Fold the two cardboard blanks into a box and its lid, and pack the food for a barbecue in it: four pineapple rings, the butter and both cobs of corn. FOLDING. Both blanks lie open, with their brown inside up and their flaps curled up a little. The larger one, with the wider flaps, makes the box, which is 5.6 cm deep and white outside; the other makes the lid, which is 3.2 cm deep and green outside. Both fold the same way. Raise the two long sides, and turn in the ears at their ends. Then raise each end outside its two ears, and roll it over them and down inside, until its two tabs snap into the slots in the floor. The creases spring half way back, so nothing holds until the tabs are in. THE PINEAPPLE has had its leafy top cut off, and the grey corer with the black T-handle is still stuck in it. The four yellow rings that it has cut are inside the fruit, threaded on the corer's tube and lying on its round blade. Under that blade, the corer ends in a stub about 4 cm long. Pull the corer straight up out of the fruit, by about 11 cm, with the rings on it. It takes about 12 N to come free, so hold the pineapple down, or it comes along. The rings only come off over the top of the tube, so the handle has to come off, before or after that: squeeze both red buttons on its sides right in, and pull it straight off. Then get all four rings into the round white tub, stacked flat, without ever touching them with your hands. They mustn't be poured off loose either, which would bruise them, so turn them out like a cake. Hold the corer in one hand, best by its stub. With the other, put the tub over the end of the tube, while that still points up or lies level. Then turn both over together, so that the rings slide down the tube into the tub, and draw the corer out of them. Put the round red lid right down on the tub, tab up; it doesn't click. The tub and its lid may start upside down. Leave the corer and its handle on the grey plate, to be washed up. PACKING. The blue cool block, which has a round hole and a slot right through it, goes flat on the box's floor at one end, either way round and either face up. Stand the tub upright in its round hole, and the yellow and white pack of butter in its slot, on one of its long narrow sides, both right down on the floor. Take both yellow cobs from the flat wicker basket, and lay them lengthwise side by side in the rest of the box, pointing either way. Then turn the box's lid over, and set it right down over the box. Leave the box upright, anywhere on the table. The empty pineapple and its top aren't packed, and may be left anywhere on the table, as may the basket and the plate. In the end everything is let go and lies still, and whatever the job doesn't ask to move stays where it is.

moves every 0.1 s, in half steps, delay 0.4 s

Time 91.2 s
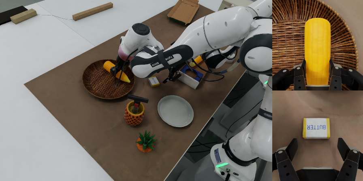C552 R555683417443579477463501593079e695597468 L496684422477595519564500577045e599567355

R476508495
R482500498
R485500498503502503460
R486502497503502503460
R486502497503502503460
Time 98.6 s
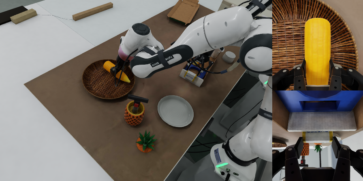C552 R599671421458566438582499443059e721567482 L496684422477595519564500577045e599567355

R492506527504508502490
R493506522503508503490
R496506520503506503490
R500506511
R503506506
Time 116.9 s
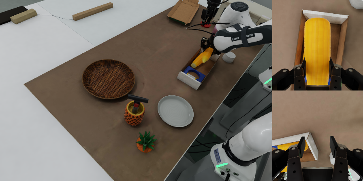C552 R634650517501599484578509562051e741555483 L630663457513595527586503449045e641549335

R531520670521412514500 L511524515502506496490
R531528670519410512495 L511512515502506496490
R528534670516408512500 L512502513502504496490
R524538671515408511494 L512500513504504496490
R521540674515408511500 L512500513503504494490
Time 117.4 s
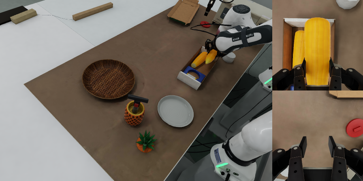C552 R644649551500600502540498592045e744556488 L637668458516596524581501441045e641550338

R514538678516408512494 L509502510
R511536680515408513500 L505502509
R508534683514410515495 L500502506
R503534684512410516500 L497502503
R500534687512410516495 L496500501
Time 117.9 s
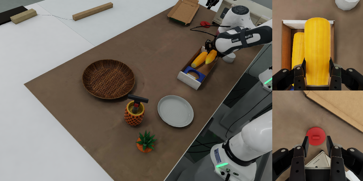C552 R656653582492599509489490599038e747558496 L638668459518595525580501440045e640550340

R497534690512410519500 L496500498
R494538674511418517495
R493542661508424517500
R482554628505440517500
R473564604504452516500
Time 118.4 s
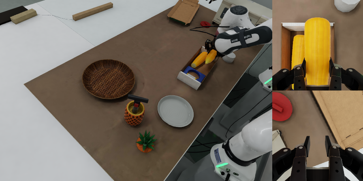C552 R667657614484598512440481578032e748568512 L638669460519595525580500439045e640550341

R464582571502468514500
R461594549502480514500
R463590531501488513500
R464582525502490511500
R466554523504492510500
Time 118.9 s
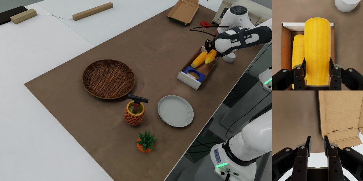C552 R672663636478597508417477551028e749584528 L638669460519595525580500440045e640550341

R469532523505494509500
R471516521507494507500
R472510520507494507500
R474512519507494507500
R478514517507496507500
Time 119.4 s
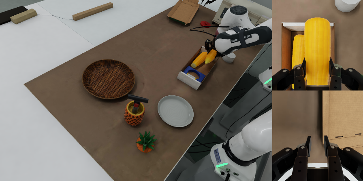C552 R670677640475597505415476546028e747594534 L638669460519595525580500440045e640550341

R481516515505496506500
R487514512
R493506507
R497500506
R499496501
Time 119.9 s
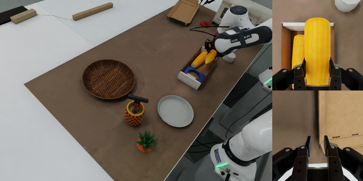C552 R668678641473596506415473544028e747596535 L638669460519595525580500440045e640550341

R501494499
R502496496
R502498496
R503500494
R504500496
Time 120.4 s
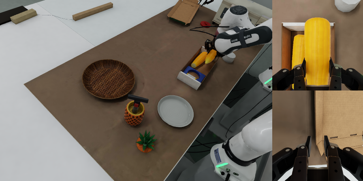C552 R666679643471595507415471543028e746599536 L638669460519595525580500440045e640550341

R504500496
R504500496
R504500496
R504500496
R504500496
R503500494
R504500496
R504500496
R503498497
R503498497
R503498497
R503498497 L497506494
R503498497 L495512486499500501490
L494522484
L493530487
L495542494
L496552501
L500556511
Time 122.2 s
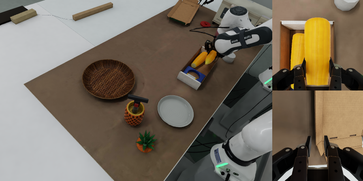C552 R666679642471596507414471543028e746598535 L638669459519595524580500440045e640550340

L505556517
L506550519
L506546519
L506532516
L506522516
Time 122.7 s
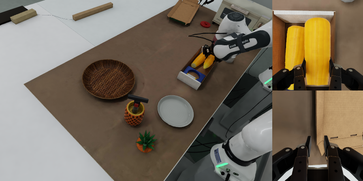C552 R667679642472596507414471543028e746598535 L637675456518595523580499440045e639551342

L506512516504502502514
L506508516504502502507
L505508514504502502507
L507508513
L507508510
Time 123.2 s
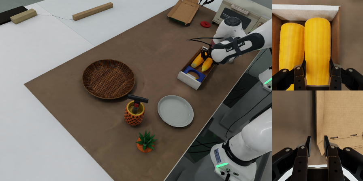C552 R667679642472596507414471543028e746598535 L637682456518596523580499440045e638552347

L505506509
L501504507
L500500506
L498498504
L498498504
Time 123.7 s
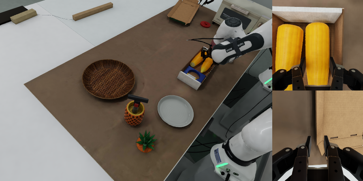C552 R667679642472596507414471543028e746598535 L638683457518595525580501440052e638552347

hold
hold
hold
hold
hold
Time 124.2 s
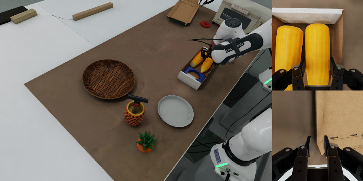C552 R667679642472596507414471543028e746598535 L638683458518595525580501440052e638553348

R493510504 L499474499
R488520508 L499450499
R483534511 L499420496
R480546513 L499396490
R479548516 L490408480494500500500
R482546519 L479430471493498501500
R486534521 L451458455490498501493
R488522522 L429480446486498499493
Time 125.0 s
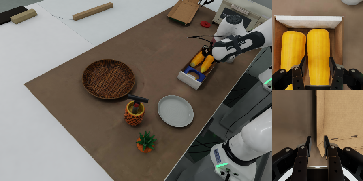C552 R666680642472596506414472543028e746599536 L639678460519595526579501439052e638552346

R491512522 L398488430483500499484
R491508522 L376490418480502496491
R489508521 L357486406479504495481
R491510519 L344482398476504495489
R491510517 L340480394476506495479
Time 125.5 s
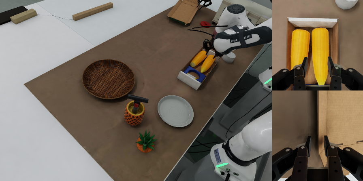C552 R665686641472596505414473544028e745602536 L633667457521595523579498439045e639550339

R492510512 L340480394476506495489
R497506508 L349484400476506495481
R498500504 L357488406476504495491
L379494424479504495486
R501496499 L398500436479504495494
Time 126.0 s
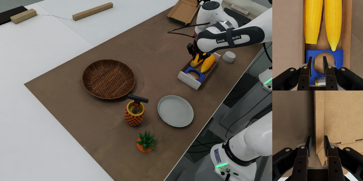C552 R664687643472596506414472543028e744604537 L606666442526596512578486439020e635549336

R500496497 L433512456483504496494
R502498496 L457524471486504499500
R502500496 L478522479490504501500
R502500496 L489514483490504501500
R502500496 L489506483491504502500
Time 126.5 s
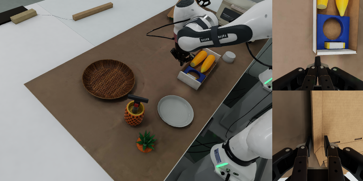C552 R663687644471595507415471543028e743606537 L583663428531595504577477440001e629550337

R502500496 L488500484493502504500
R502500496 L489498483493502504500
R502500496 L489498483493502504500
R502500496 L494498484494502503500
R502500496 L495498488
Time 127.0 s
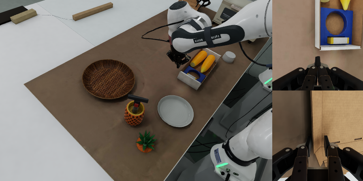C552 R663687644471595507415471543028e743606537 L580666427532595501576475440000e626551340

R502500496 L499498493
R502500496
R502498496
R503498497
R503498497
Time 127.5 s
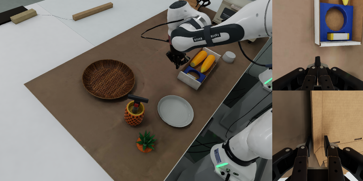C552 R663687644471595507415471543028e743606537 L578666425531595498575475439000e626551340

R503496497
R503496497
R501496499
R503498500
hold
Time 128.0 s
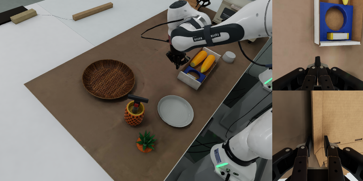C552 R663687644471596507415471543028e743606537 L579666424531595498575474440000e626551340

hold
hold
hold
hold
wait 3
R497500500499500501471
